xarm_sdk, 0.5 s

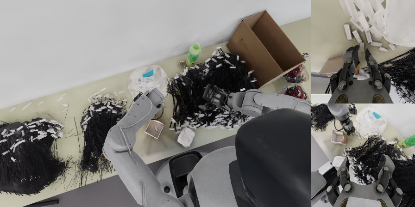R 378 -91 235, 49 58 -65, 77 -64 0, 89. L 439 147 21, 0 -1 -100, 48 -88 1, 15. Camera 186 221 1156, 25 -8 -96, -31 -95 0
right.set_servo_cartesian([378.4, -90.8, 234.8, 180.0, -49.6, 50.2])
right.set_gripper_position(626)
left.set_servo_cartesian([438.5, 147.4, 21.2, 179.2, 0.3, 28.8])
left.set_gripper_position(107)

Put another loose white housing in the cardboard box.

right.set_servo_cartesian([378.6, -90.7, 234.8, 179.8, -49.7, 50.4])
right.set_gripper_position(637)
left.set_servo_cartesian([438.9, 149.3, 11.6, 180.0, 0.1, 28.7])
left.set_gripper_position(23)
